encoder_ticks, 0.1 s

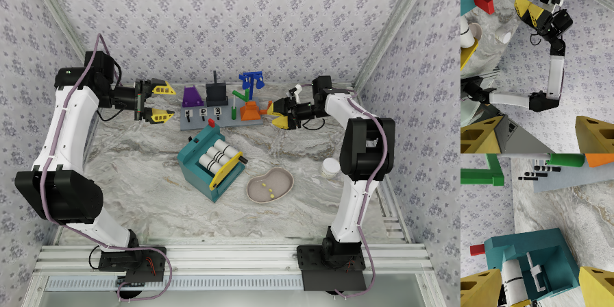R joints 0 121 93 -44 -65 15, 445 -150 153, 12 91 -40, 2 -41 -91, 57. L joints 0 97 102 -77 71 -51, 336 156 353, 13 -94 -31, 56 -19 81, 49. Camera -112 -3 855, 50 1 -86, 0 -100 -1
2054,3426,3105,1547,1304,2220,57,2053,3146,3209,1175,2859,1469,49

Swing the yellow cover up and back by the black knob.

2076,3357,3013,1472,1254,2063,56,2053,3146,3209,1175,2859,1469,50
